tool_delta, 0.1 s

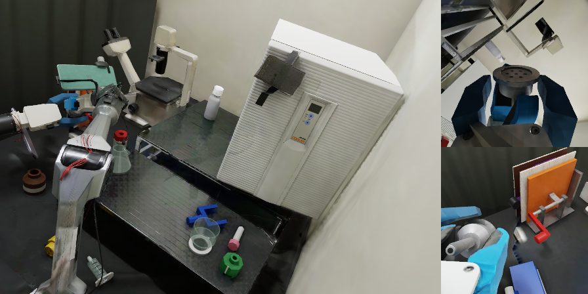R -321 542 924, -55 52 65, 80 9 60, 43. L -319 549 929, 66 -7 75, -62 -61 49, 67. Camera 786, 15 51 85, 96 -29 0

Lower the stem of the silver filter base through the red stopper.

R500500500500500500457 L500500500500500500499
